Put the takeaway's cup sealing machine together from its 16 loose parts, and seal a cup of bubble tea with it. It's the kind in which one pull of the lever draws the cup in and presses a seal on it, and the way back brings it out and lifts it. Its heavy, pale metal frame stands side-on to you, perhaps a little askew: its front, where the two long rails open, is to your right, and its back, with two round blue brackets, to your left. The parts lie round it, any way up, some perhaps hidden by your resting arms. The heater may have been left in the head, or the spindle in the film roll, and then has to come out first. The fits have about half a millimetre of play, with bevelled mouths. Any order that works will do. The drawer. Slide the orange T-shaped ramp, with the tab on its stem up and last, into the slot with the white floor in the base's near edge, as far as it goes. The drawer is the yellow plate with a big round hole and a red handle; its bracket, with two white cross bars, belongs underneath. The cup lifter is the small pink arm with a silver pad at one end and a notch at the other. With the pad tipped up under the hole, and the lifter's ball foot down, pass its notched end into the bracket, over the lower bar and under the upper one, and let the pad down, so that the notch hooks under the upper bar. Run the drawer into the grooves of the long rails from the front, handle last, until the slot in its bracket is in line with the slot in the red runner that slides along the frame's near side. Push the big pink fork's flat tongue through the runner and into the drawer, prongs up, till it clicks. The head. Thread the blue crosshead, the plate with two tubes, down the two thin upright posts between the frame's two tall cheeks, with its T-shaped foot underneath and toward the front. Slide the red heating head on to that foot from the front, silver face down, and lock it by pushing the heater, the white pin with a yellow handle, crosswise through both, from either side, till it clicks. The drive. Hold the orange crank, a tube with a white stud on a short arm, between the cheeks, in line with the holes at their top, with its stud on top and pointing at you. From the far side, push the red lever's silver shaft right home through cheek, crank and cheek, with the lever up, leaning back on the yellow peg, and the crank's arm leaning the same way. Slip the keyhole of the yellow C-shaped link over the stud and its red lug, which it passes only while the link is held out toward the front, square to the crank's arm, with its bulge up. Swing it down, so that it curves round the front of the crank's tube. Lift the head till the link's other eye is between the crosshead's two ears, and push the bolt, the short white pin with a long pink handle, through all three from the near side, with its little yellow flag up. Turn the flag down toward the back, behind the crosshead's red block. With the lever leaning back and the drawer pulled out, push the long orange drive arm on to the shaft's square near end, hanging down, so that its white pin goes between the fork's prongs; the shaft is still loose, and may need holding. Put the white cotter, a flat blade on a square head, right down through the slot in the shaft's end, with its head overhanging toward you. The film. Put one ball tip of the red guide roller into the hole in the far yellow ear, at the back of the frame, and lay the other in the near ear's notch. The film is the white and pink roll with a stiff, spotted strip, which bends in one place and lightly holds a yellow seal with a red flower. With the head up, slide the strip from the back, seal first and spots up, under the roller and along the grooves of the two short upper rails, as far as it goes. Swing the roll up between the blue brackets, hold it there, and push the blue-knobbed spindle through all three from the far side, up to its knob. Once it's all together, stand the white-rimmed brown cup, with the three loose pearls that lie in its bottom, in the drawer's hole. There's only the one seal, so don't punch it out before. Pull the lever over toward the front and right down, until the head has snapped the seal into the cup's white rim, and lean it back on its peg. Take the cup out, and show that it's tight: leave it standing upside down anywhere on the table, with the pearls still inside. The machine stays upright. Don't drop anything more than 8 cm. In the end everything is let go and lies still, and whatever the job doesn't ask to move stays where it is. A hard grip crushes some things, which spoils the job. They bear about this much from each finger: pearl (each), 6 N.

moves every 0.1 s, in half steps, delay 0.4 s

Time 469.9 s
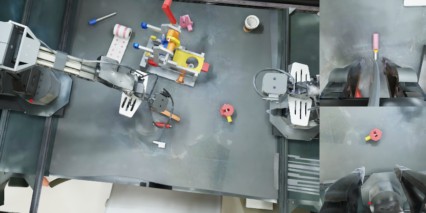C579 R581671287472596502512502599049 L480720300495600500534502594031

R491502491 L504490504
R491502493 L504490502
R493502493 L504490502
R493502493 L504490502
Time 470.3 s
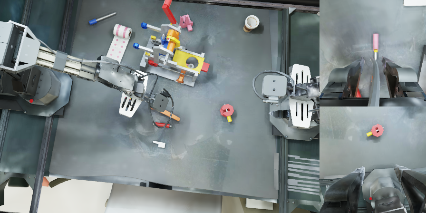C579 R582671286475597501511502599049 L480720300495600500534502594031

R493502493 L504490502
R493502493 L504490502
R491502493 L504492502
R491502493 L502492502
R493502493 L502492500
R493502493 L502492500
R493502493 L502492500
R493502493 L502492500
R493502493 L502494500
R493500493 L500492500
R493500493 L502492500
R493500495 L502492500
R495500494 L502492500
